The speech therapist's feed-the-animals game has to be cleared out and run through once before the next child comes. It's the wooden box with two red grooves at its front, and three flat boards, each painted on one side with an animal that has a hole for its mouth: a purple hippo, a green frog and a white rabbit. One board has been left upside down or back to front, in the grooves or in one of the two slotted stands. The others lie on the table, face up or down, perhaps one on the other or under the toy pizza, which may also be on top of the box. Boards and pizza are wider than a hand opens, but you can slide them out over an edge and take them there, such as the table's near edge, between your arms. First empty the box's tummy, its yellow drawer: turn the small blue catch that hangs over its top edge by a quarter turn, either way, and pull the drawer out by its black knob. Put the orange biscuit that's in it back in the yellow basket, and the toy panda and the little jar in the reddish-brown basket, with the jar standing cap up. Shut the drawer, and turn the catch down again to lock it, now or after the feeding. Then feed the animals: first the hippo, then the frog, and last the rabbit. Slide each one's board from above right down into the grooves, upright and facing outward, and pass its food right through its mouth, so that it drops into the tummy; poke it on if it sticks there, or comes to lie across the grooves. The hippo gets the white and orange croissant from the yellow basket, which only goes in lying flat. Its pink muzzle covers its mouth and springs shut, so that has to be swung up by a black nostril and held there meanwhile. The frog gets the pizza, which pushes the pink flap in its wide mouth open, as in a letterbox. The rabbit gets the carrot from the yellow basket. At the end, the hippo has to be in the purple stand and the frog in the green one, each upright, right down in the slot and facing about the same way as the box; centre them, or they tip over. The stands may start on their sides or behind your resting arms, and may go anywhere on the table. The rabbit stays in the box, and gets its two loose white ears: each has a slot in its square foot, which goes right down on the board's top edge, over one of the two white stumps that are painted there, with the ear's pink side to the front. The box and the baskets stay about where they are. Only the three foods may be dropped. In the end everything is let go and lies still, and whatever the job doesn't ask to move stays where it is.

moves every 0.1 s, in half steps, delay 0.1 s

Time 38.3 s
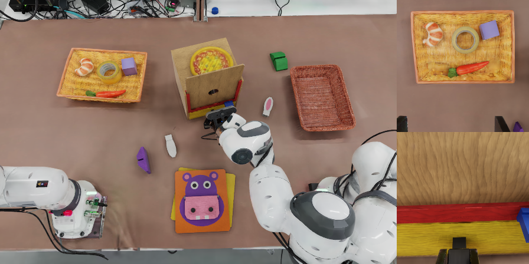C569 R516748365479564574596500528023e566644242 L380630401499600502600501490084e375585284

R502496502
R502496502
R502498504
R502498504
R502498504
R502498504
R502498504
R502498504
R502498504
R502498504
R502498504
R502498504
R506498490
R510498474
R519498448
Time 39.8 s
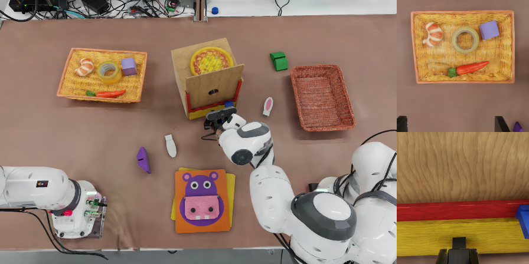C569 R516748365479564574596500528023e567643240 L380630401499600502600501490084e375585284

R525498424
R529496408
R531496402
R531498402
R531498406
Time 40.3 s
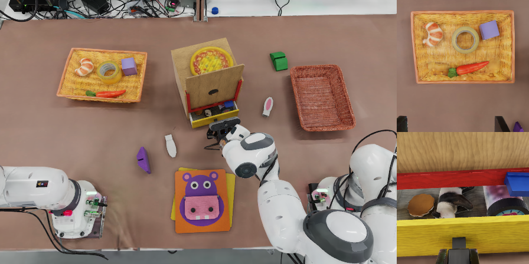C569 R521748350480564574596500527023e575641230 L380630401499600502600501490084e375585284

R529496412
R525498420
R521498438
R519496450
R514496460
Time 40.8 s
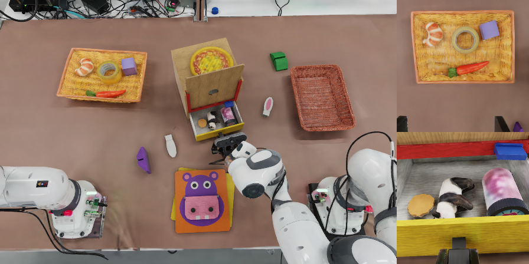C569 R525748336480564574596500527023e585638219 L380630401499600502600501490084e375585284

R512496468
R510496472
R510496476
R508496478
R508496480
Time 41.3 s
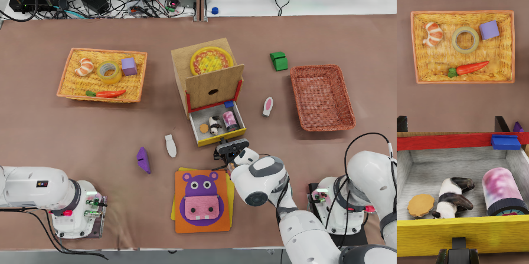C569 R526748330480564574596500527023e589637215 L380630401499600502600501490084e375585284

R508496480
R508496482
R506496488
R504496492
R502496496
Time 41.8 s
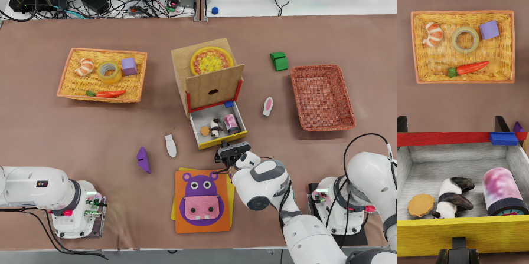C569 R527748327480565574596500527023e592636214 L380630401499600502600501490084e375585284

R502496500
hold
hold
hold
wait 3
R496498500
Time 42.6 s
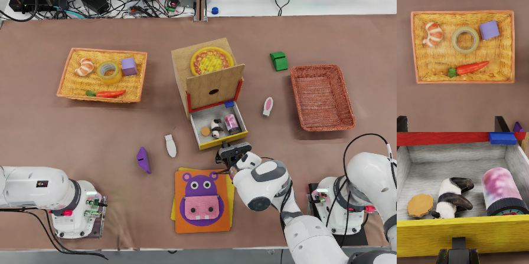C569 R528748327480564574596499527023e592636214 L380630401499600502600501490084e375585284

R496498500
R494498500
R494498500500498502521
R494498500500498500521
R494498500500498500521
R496502498500496500515
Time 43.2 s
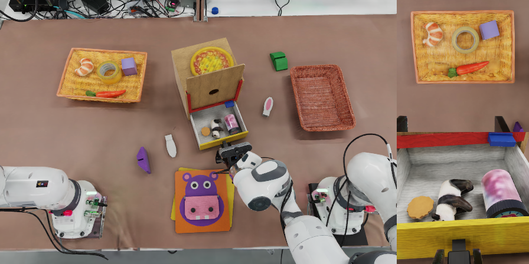C569 R528746328479564574597501526041e593636213 L380630401499600502600501490084e375585284

R498514492
R498520490
R498520492
R498518494
R498512500
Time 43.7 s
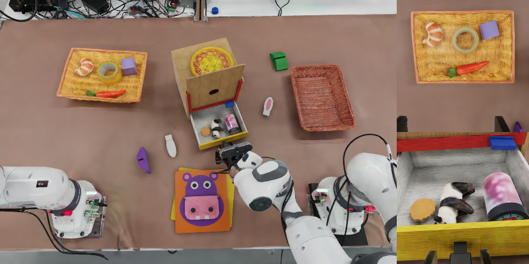C569 R528747327479564574596500528044e593636213 L380630401499600502600501490084e375585284

R496506504
R496502508
R496502508
R496502504
R494502502
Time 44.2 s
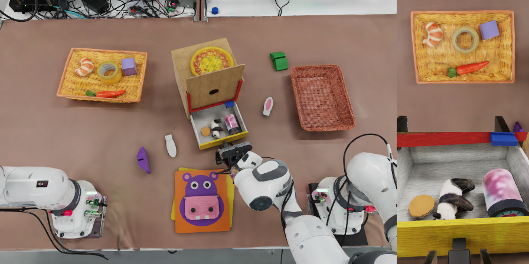C569 R528748327479565573596500528044e593636213 L380630401499600502600501490084e375585284

R500474478498500500500
R507448456496500498500
R507416458482500494515
R516394462466502490515
R526394476450504483515
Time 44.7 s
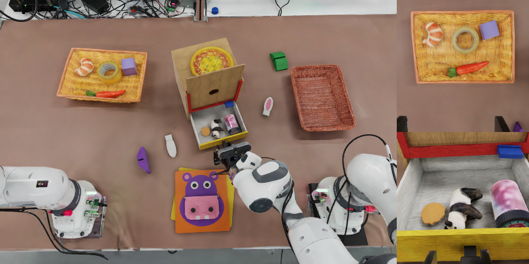C569 R525740326476563574595501530050e597630215 L380630401499600502600501490084e375585284

R538410488436506479500
R542428491428506477500
R538442486424504477500
R528464476432500479500
R518482468442498479500
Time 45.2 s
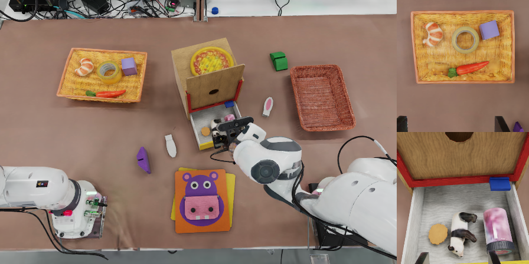C569 R526716331483581556596502527059e610597240 L380630401499600502600501490084e375585284

R510490468454498481500
R506484476464498484500
R504460486460500484500
R504440494456500481500
R504454492464498484500
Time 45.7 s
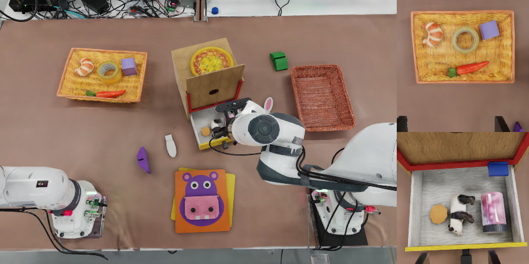C569 R527706331490594531596502527059e622586261 L380630401499600502600501490084e375585284

R500480486474498488500
R504510478482498492500
R508526472484500492500
R512528474484500492500
R512526476486500492500
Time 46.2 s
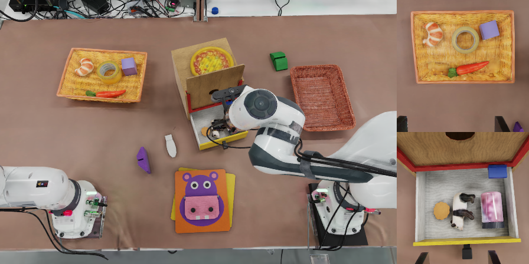C569 R526702332492597525596501528059e624586263 L380630401499600502600501490084e375585284

R508520484488500494500
R502512490492500496500
R498504496
hold
R498496502
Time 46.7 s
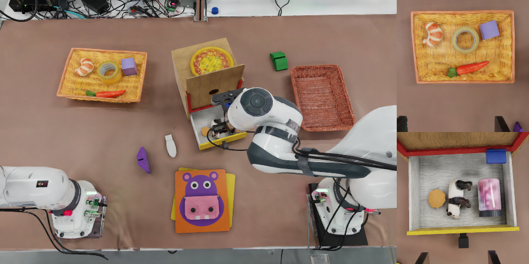C569 R527705329495598519596500528059e623585266 L380630401499600502600501490084e375585284

R500496502
R502496502
R504498502
R504498502
R504498502
R504498502
R504498502
R500524514496502502500
R496552526488502506500
R492564532484502506500
R486586540478502510500
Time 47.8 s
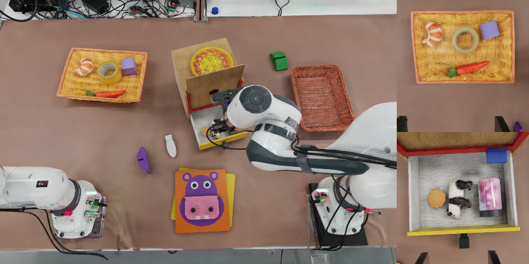C569 R527706330495598517596501527059e622585269 L380630401499600502600501490084e375585284

R480594540478502510500
R474590540478502510500
R472566528484500510500
R468554524486502510500
R470542522490502510500
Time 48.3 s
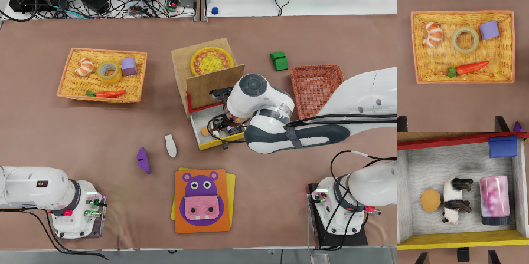C569 R527720336491600504597507525059e619587289 L380630401499600502600501490084e375585284

R474536520492502508500
R478532520494502506500
R480530518496502506500
R480528518496504506500
R480526516496504506500
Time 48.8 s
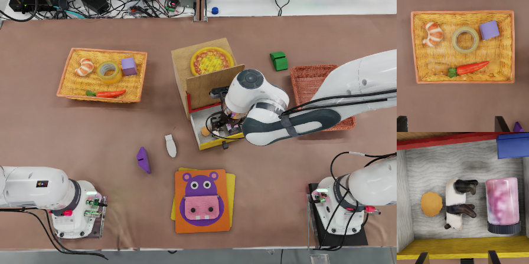C569 R525725339490599499596510524059e618590299 L380630401499600502600501490084e375585284

R480526514496504506500
R480526514498502508500
R480522512498502506500
R482516510500502506500
R484510508
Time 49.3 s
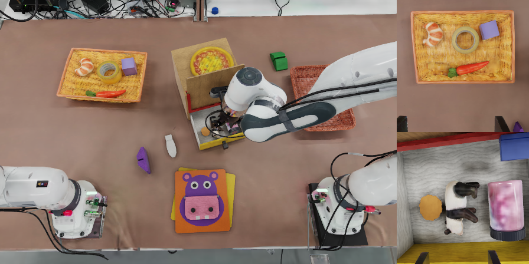C569 R524728340489599496597512523059e617592304 L380630401499600502600501490084e375585284

R484508508
R486506508
R486506508
R490506506
R492506502
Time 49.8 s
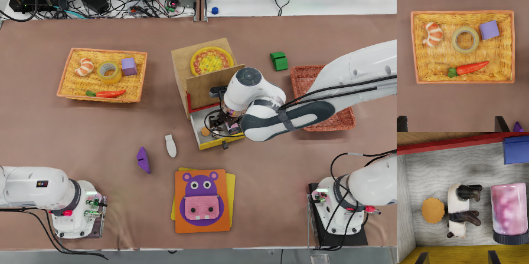C569 R523729341487599497596513523059e617592305 L380630401499600502600501490084e375585284

R496504500
hold
R498498498
R500496498
R500496498
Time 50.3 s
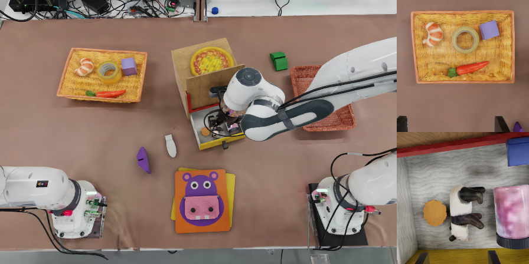C569 R522729341486599496596514523059e617593307 L380630401499600502600501490084e375585284

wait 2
R504498500
R504498500
R504498500
R502514500
R502530500
R500544498500498500500
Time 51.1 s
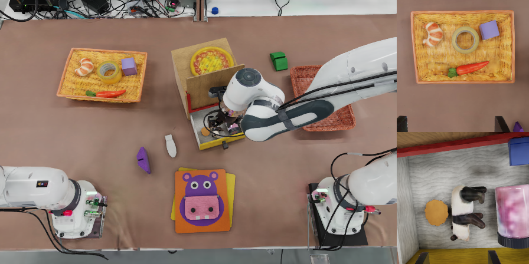C569 R522729341487599497596514523059e617593308 L380630401499600502600501490084e375585284

R496558496
R492564494
R488566492496496502500
R488566492
R484562494
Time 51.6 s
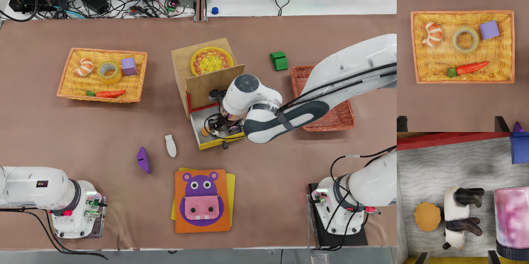C569 R523738341487599497596513524059e615597313 L380630401499600502600501490084e375585284

R486546498
R486542498
R486538500500498500500
R488536502
R490530500
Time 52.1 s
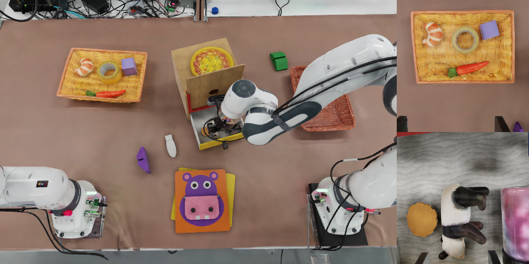C569 R522745340487599496596513525059e611601318 L380630401499600502600501490084e375585284

R490530500
R490528500
R490530500
R490532500
R492530500
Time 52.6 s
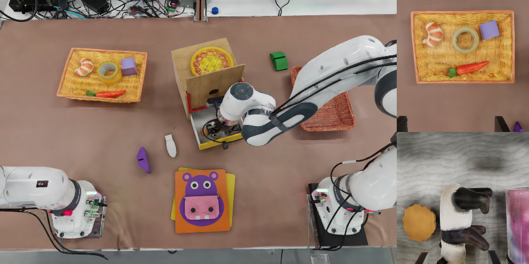C569 R521748340487599496596513525059e610603320 L380630401499600502600501490084e375585284

R492524500
R494518500
R494514502
R494512502
R496512502
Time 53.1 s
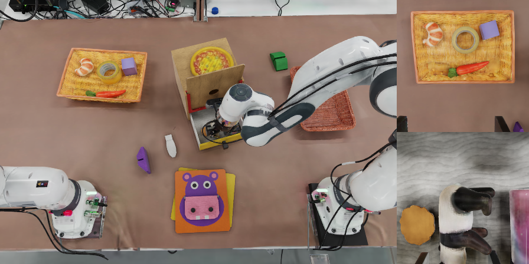C569 R521750340487599496596513525059e608604321 L380630401499600502600501490084e375585284

R496510500
R496508500
R498504500
hold
hold
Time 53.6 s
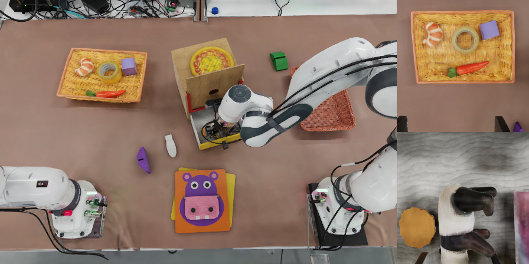C569 R520752340487599496596514526059e607605321 L380630401499600502600501490084e375585284

hold
hold
R502498500500500500460
R502498500500500500460
R502498500500500500460
R502498500500500500460
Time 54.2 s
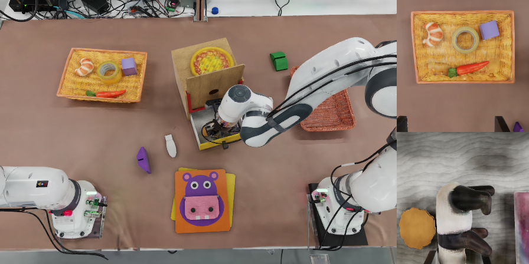C569 R520752340487599496596514526029e607605321 L380630401499600502600501490084e375585284

R502498500500500500471
R502498500500500500474
R502498500500500500474
R502498500500500500474
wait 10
R504476498 L518490478502496502471
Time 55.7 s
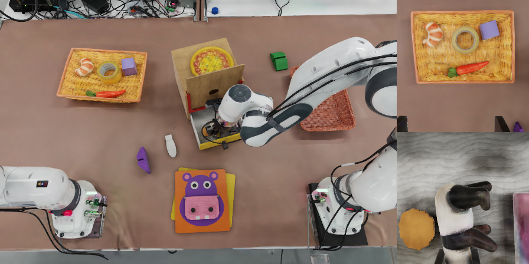C569 R520752341487599496596514525025e608605321 L380630401499600502600501490084e375584284

R508454500 L537480456502490504471
R512434502 L553470437504486506472
R520440504 L545474435504486506486
R530434500 L545478425504486508500
R534430496 L543482421504482508500
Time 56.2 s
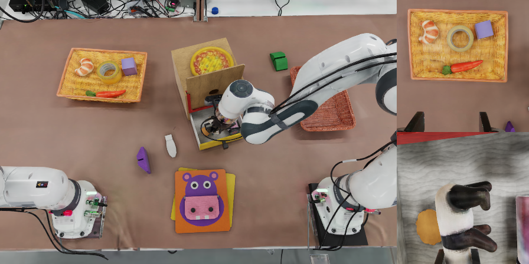C569 R519744342484599497595516525025e612602319 L389625395498600503600502495056e376584279

R536422492 L549484415504480510500
R532436494 L537490428504484510500
R548438499 L539496428506484510500
R562438499 L543500427506480510500
R574434501 L551502421506478510500
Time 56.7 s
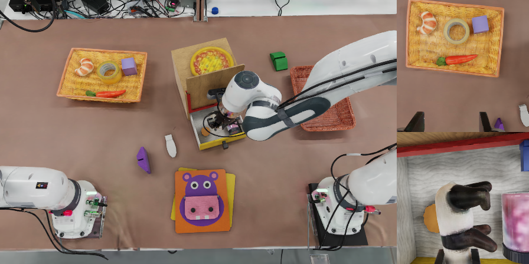C569 R522733342485599496595516525025e618595312 L399622384495600506600505504056e377584270

R566446503 L537502434506482510500
R564458505504500494490 L541508434506482510500
R560468503504500494490 L543516435508478510500
R558472501 L553522431508476512500
R546476501 L541520444508480510500
